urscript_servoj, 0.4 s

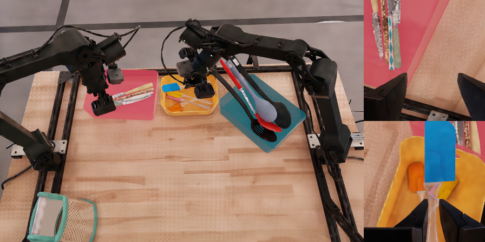R joints -31 125 107 -51 -15 -49, 228 -6 131, -3 45 -89, 94 31 12, 9. L joints 38 88 74 -77 -1 17, 158 259 164, -1 2 -100, -94 -35 0, 50. Camera -291 3 902, 45 1 -90, -2 -100 -2
servoj([-0.5434, 2.1739, 1.8696, -0.8916, -0.2586, -0.8483]) # right
rq_move(227) # right
servoj([0.6580, 1.5416, 1.2899, -1.3473, -0.0133, 0.2980]) # left
rq_move(97) # left

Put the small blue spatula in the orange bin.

servoj([-0.5962, 2.1969, 1.9039, -0.8971, -0.2797, -0.8373]) # right
rq_move(249) # right
servoj([0.6580, 1.5407, 1.2885, -1.3470, -0.0133, 0.2980]) # left
rq_move(96) # left
